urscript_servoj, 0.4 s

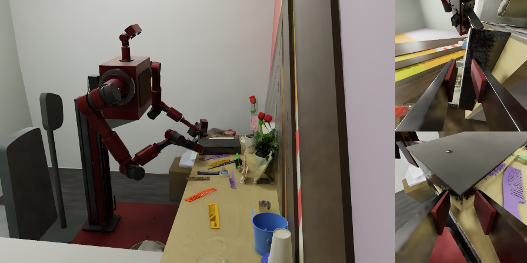R joints 114 -102 -134 -82 15 52 -7, 364 154 31, 50 65 -57, 80 -61 0, 33. L joints -81 -61 108 -76 46 -72 27, 387 319 56, 24 -97 6, -11 -9 -99, 20. Camera 564 -1837 882, -10 93 -34, 99 10 0
servoj([1.9929, -1.7727, -2.3352, -1.4314, 0.2596, 0.9145, -0.1174]) # right
rq_move(164) # right
servoj([-1.4079, -1.0593, 1.8887, -1.3191, 0.8040, -1.2546, 0.4678]) # left
rq_move(199) # left

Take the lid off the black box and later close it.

rq_move(170) # right
servoj([-1.4313, -1.0486, 1.9052, -1.3106, 0.8309, -1.2707, 0.4898]) # left
rq_move(200) # left
